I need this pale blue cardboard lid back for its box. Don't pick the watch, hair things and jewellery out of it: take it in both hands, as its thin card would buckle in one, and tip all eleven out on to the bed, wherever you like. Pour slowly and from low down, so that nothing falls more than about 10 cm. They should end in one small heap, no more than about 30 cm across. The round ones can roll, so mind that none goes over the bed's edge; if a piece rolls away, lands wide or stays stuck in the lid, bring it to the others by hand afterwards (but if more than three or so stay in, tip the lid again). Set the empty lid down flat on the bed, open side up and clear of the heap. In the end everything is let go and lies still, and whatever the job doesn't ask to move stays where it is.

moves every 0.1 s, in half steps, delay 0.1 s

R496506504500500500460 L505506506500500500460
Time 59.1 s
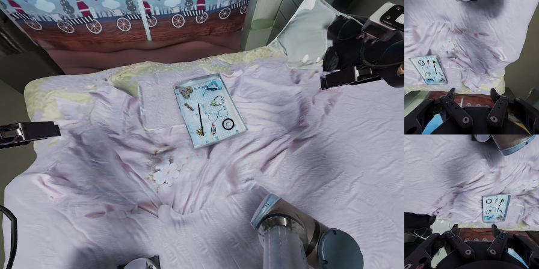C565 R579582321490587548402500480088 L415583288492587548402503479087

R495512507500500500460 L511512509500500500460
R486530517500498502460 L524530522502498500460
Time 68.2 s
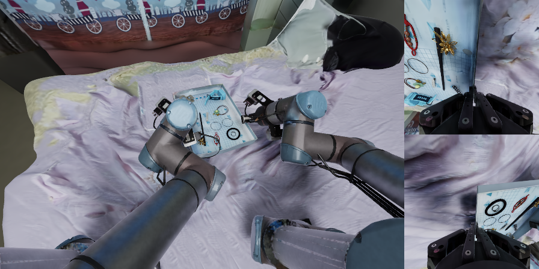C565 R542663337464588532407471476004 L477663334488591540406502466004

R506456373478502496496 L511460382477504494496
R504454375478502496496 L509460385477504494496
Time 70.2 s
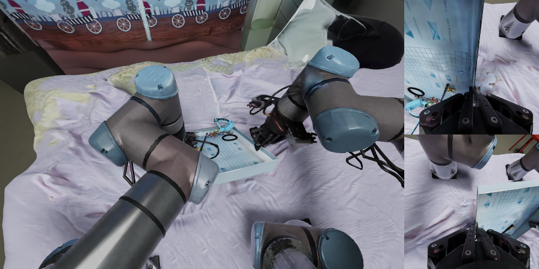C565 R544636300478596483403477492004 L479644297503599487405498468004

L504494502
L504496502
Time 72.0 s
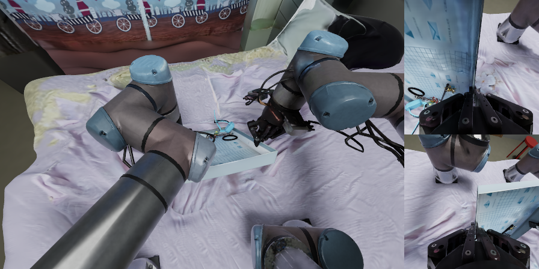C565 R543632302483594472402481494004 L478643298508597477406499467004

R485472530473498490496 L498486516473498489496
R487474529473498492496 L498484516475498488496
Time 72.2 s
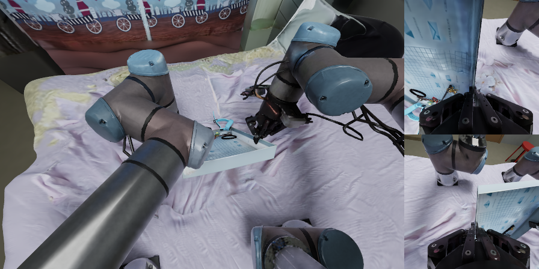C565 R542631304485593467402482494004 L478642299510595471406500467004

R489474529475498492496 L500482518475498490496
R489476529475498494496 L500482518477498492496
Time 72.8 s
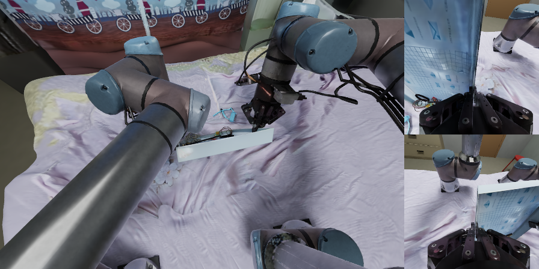C565 R541626309489588453401486496004 L477640302514589458406499466004

R491482529480498496496 L500482518479500494496
R491484529480498496496 L500484518479498494496
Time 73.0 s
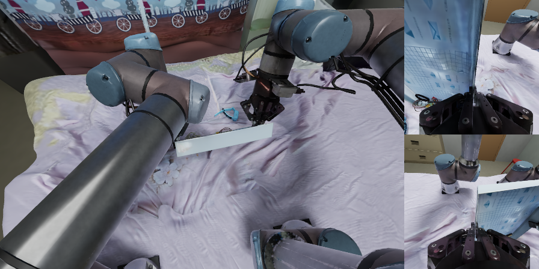C565 R540625311490585449401487497004 L477639303515587454406498466004

R491484531480498496496 L500484520479498494496
R491484531480498496496 L500484520479498494496
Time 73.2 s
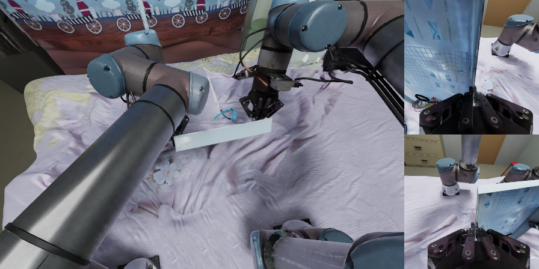C565 R540624313491583445401488497004 L476638304516585450406497466004

R491486531478498496496 L500484520479498494496
R491486531478500496496 L500484522479498494496
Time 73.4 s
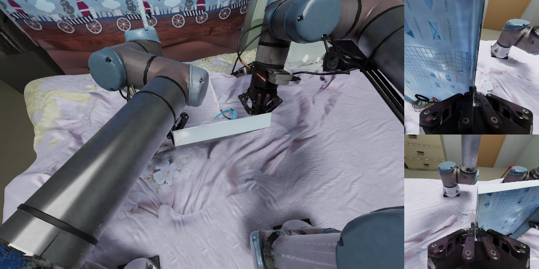C565 R539623315492581442401488497004 L476637305517583446406497465004

R491486533478500496496 L500484522479498494496
R489488533478500496496 L500486524479498492496
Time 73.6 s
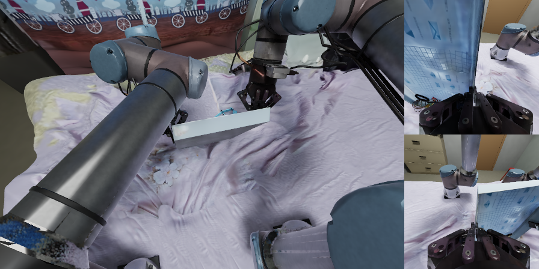C565 R539622317493578438401489497004 L476637307518580443406496465004

R489488535478500496496 L498486524479498492496
R489488537478498496496 L498486524479498492496
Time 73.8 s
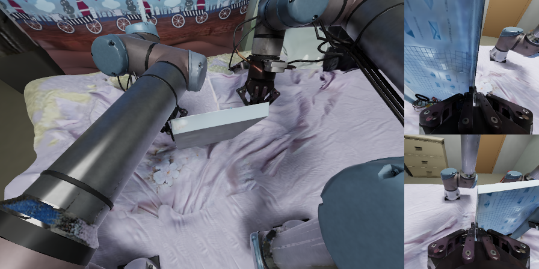C565 R539621319494575435401490498004 L476636308519577439406496465004

R489490537478498496496 L498486524479498494496
R489490537478498496496 L498488526479498494496
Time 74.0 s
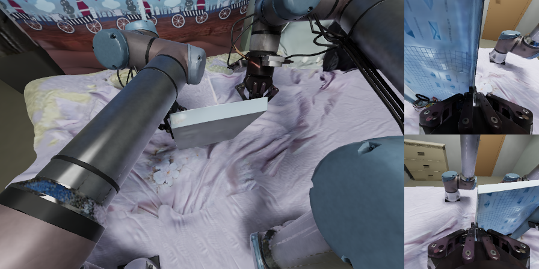C565 R538621321495572431400491498004 L476635309520574436406495465004

R487492537477498494496 L498488526477500494496
R488494539477500494496 L496490526477500494496
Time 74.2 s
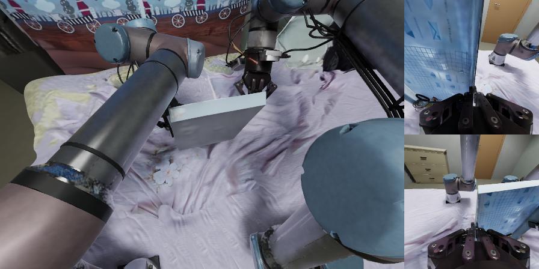C565 R538620324496569428400492498004 L475635311521571433407495465004

R488494539477500494496 L497490528477498494496
R488496539478500496496 L497492528479498494496
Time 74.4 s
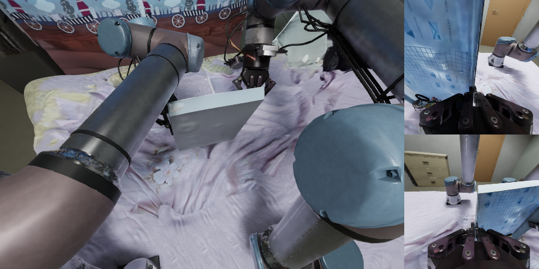C565 R537619326497566425400493498004 L475634312522567429406494465004

R488496539478500496496 L497492528479498494496
R488498539480498496496 L497492528479498494496
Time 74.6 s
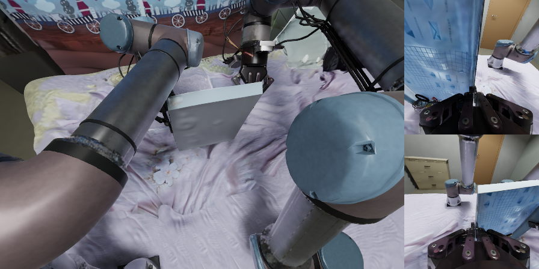C565 R537619328498562422400494498004 L475634314523564427407493465004

R488498539480498496496 L497494528479498494496
R488500539480498496496 L497494528479498494496
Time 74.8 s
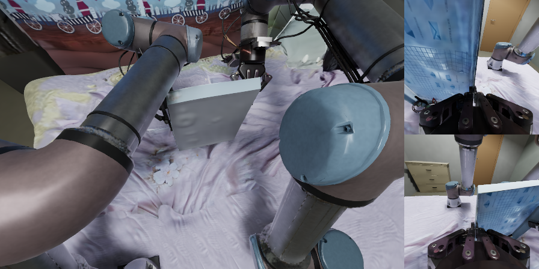C565 R536619331498559419400495498004 L474634316524560424407493465004

R488502541480498496496 L497496528479498494496
R488504543478500496497 L497496530479498494496
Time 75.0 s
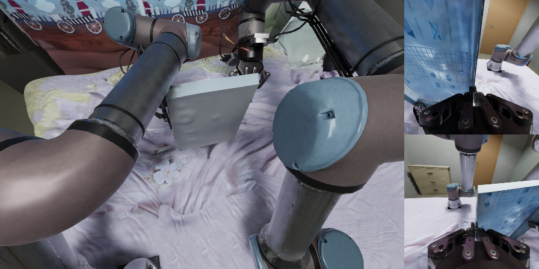C565 R535619333499556417400496498004 L474633317525557421407492465004

R486504545478500496497 L495498533477498494496
R486506545475500494497 L495498535477498494496
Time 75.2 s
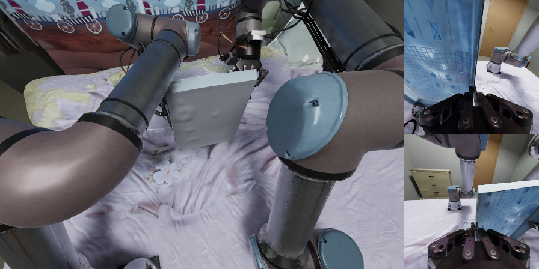C565 R535619336500552414400496498004 L473633319525553419407492465004

R486506545475500494497 L495500535477498494496
R486508545477498494497 L495500533479498494496
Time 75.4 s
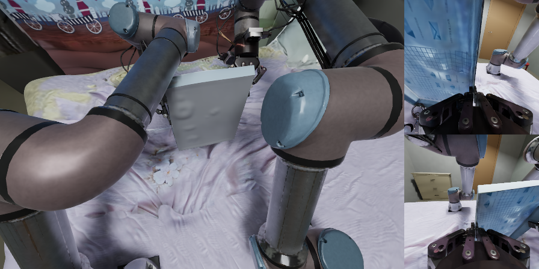C565 R534619339501547412400497498004 L473633321526549417407491466004

R486508544478498496497 L495502533479498494496
R487508537482498496497 L497502528481498494496
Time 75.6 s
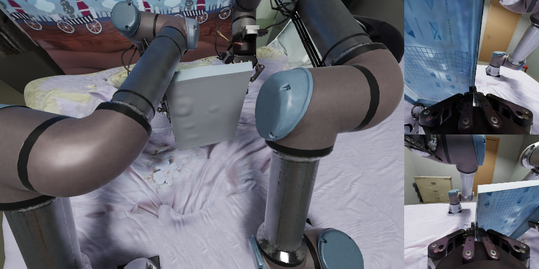C565 R534619341501543410400499498004 L473634323527544415407490466004

R489510533484500498497 L496502526484498496496
R490508525486500497497 L498502520487498495496
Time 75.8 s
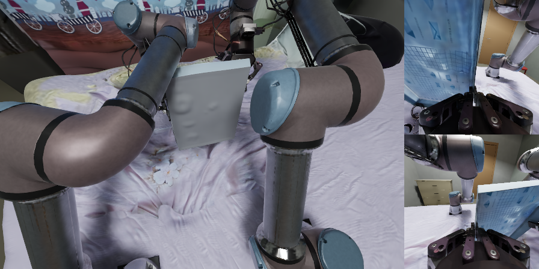C565 R533620344502540408400499497004 L472634325527541413407490466004

R492508519490500497497 L499500514490500497496
R495498507492500499497 L500492504494500499496
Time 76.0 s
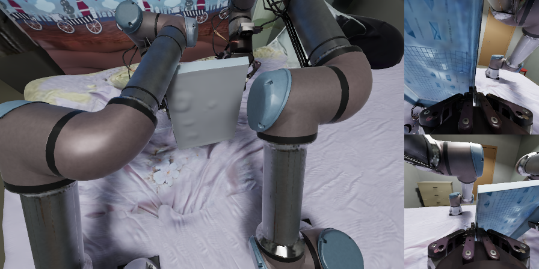C565 R533620345502537407400500497004 L472634326528538412407490466004

R498490496 L504484496
R500474482 L506468483
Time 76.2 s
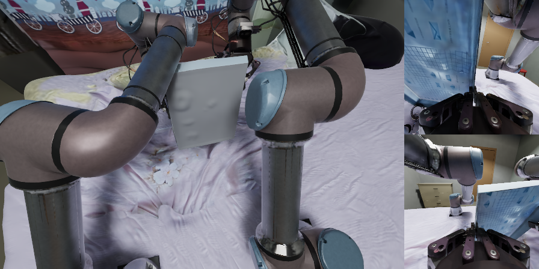C565 R533620346503536407400500497004 L472634326528538412406490466004

R501458472500500500497 L507454471
R505446463 L511442463500500500496
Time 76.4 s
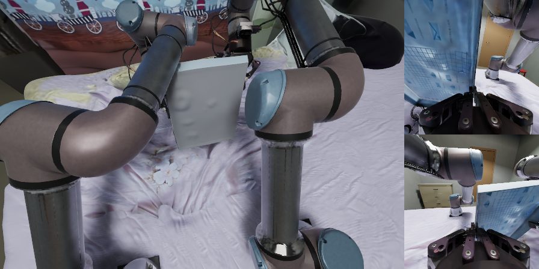C565 R533619345503535407400500497004 L472632326528537412406490466004

R506438459 L512436459
R505442463 L511442463
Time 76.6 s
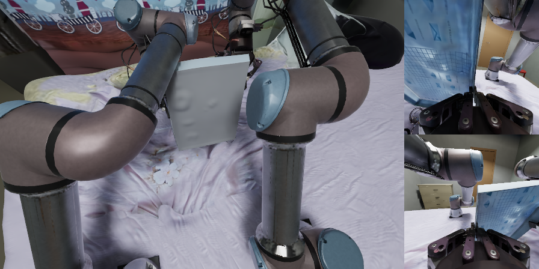C565 R533615343503536407400500497004 L472629323528538412406490466004

R505450467502500502497 L509448467
R502464478 L508462477
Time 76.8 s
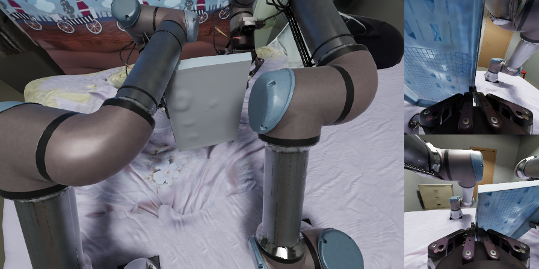C565 R533612341503536407400500497004 L473626321528538412406490466004

R500476484 L506474483
R501486490 L505482489
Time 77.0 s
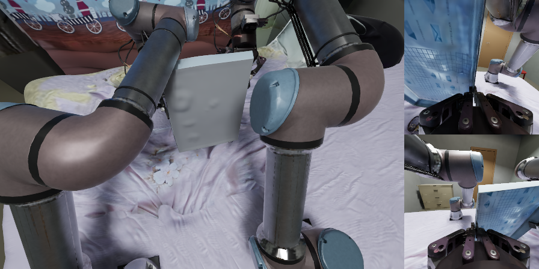C565 R534610339503537407400500497004 L473624320528538412406490466004

R499492494 L505488493
R500496496 L504492496
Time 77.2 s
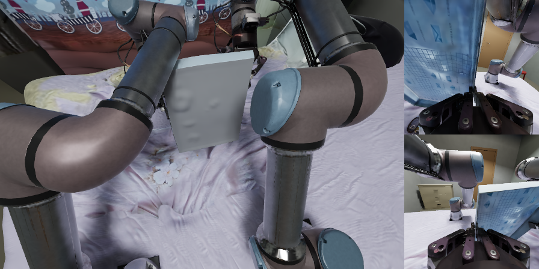C565 R534610339503537407400500497004 L473623320528538412406490466004

R500496498 L504494496
L504494496
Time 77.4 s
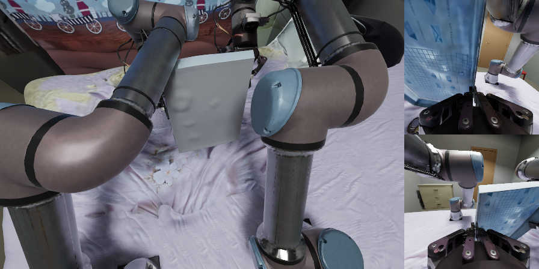C565 R534609339503537407400500497004 L473623320528538412406490466004

L504496498
L502496498
L502496498
L502496498
L502496498
L502496498
L502496498
L502496498
L502496500
L502496500
L502496500
R501488490504502502496 L505488493506500501496
R506478481510502503496 L509478487510500501496
R515460462520502504496 L516462476520500504496
R523446448529504507496 L523450466531500505496
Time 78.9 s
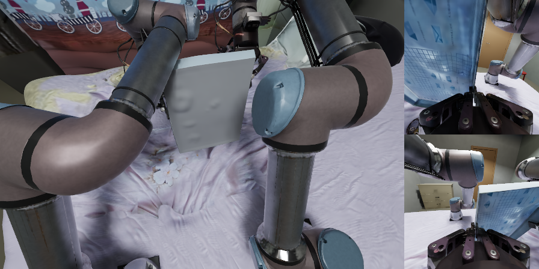C565 R534608337502539408400499497004 L474621319527540412406490466004

R534444435537504509496 L532446459539502508496
R539446424543504510496 L538448452545502510496
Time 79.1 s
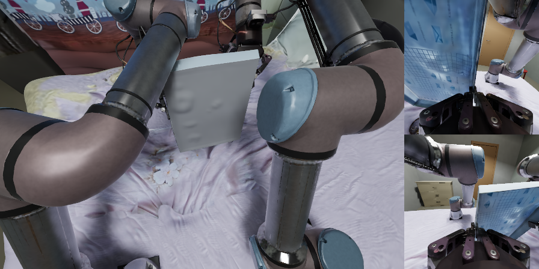C565 R536604334501545411400498498004 L475618316527546415407491466004

R553462427547504510496 L550464459549504509496
R566478432549504511497 L561478468551504509496
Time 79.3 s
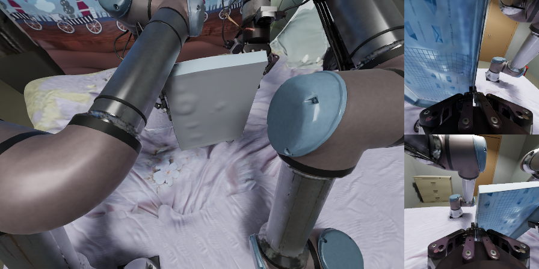C565 R539601330500553415400496498004 L478615313525554420407492465004

R589496445553506511497 L585494488555506511496
R609510460557506513497 L603506504559506510496
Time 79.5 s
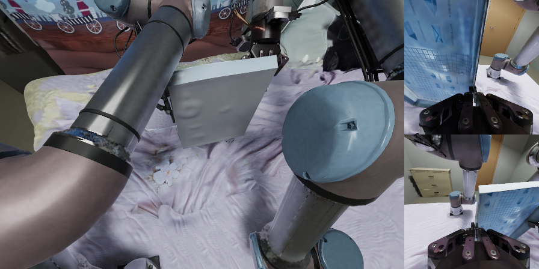C565 R543600326498562421400494498004 L481614312523563426406493466004

R626524476561506512497 L623518525563506510496
R640534489563508512497 L634526540565506510496
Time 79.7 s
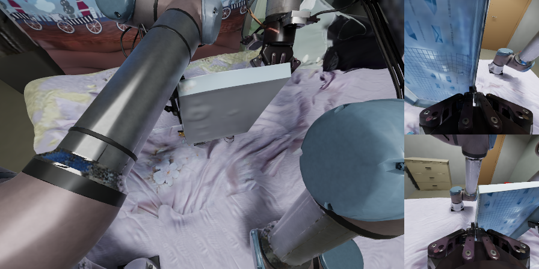C565 R550600324495571429400492499004 L488615312520572433406495466004

R643544501563508512497 L639534551565506510496
R641552509563508510497 L638540559565506510496
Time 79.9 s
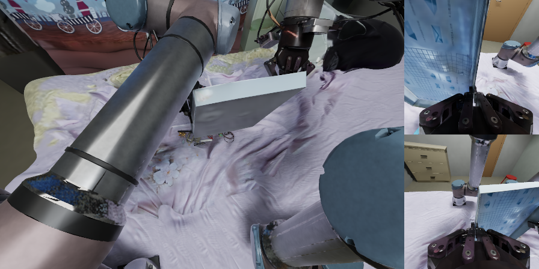C565 R559602323492579440401489499004 L496617315517581443406497467004

R634562519563506510497 L633546568565506510496
R629570528563506510497 L628552574565506508496
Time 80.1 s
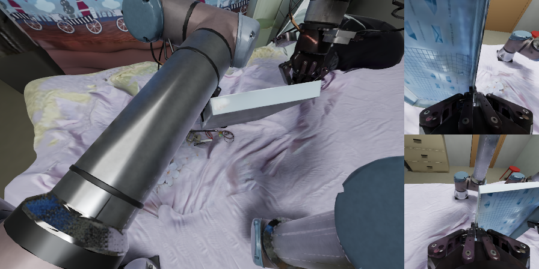C565 R567606324489586451401487499004 L504620318514588454405499468004

R625582543565506510497 L625560587565506508496
R624592555565506510497 L622566599567506510496
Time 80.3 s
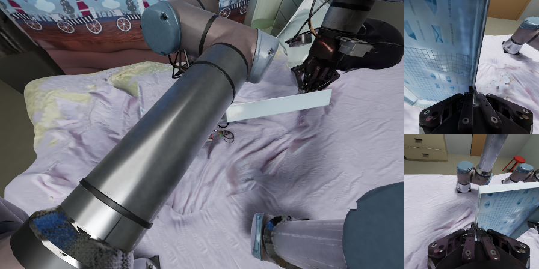C565 R575610326487592463401485498004 L511624323512593466405501470004

R621604571567506510497 L621572615569506510496
R620612583569506510497 L620580627569506510496
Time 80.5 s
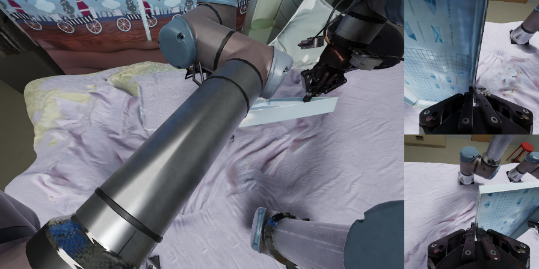C565 R582616330484596476401483498004 L518628329509597479404503472004

R615618596567506510497 L615586638569506510496
R610620606567506510497 L612588644569506508496
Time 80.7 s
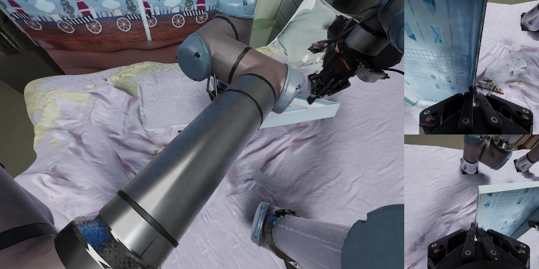C565 R589623335482598490402481496004 L525633336507600493404505474004

R603618611563506510497 L604588647565506508496
R595616614561504508497 L598586645561506506496
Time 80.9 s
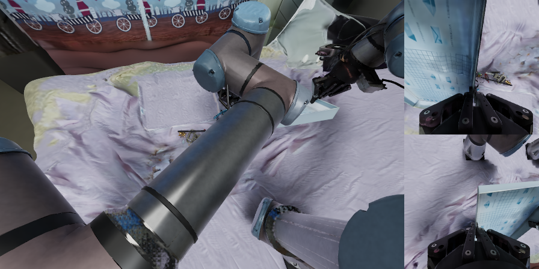C565 R596630342480598504402480495004 L532639345505600508403507476004

R582608607553504507497 L585578635555504507496
R572598600547504506497 L574570624549504505496
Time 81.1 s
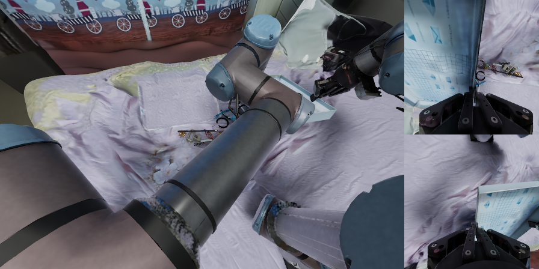C565 R602637349478596516402479494004 L537644354504598520403508478004

R556578581537502505497 L558554601539502504496
R542560564528502503497 L546540580528502503496
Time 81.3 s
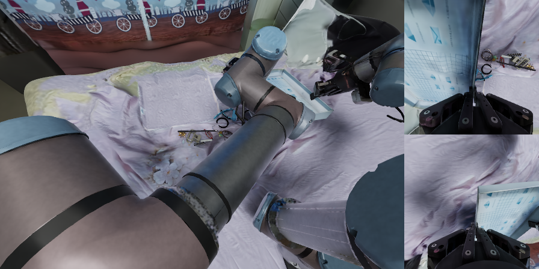C565 R606642355477594526403479492004 L542648361503596529403509479004

R526540542518502502497 L529524554518502502496
R516526525510500503497 L517514535512502501496
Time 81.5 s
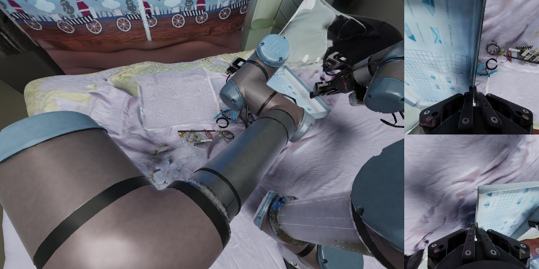C565 R608645358477592531403479491004 L544651365502594534402509480004

R507516513506500501497 L510506519508500499496
R505510506 L507500511
